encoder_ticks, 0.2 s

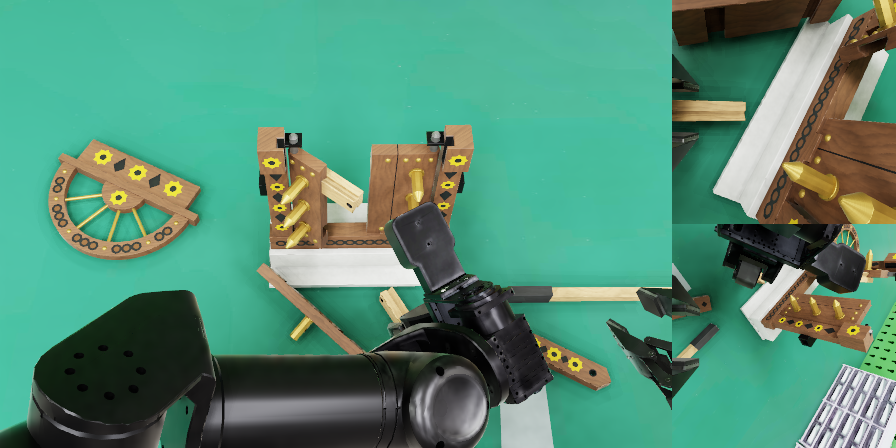R joints -1 -80 28 -134 -58 26 -10, 423 -208 184, 69 45 -57, 65 -73 22, 34. L joints -60 4 -106 -74 131 -29 78, 482 -26 25, 44 25 -86, 51 -86 0, 31. Camera 140 55 832, 50 0 -86, 1 -100 0
2040,1143,2366,525,1392,2340,1931,34,1368,2090,840,1201,3535,1722,2940,31

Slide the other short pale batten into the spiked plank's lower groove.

2040,1143,2366,525,1392,2340,1931,34,1374,2086,838,1215,3537,1725,2933,27
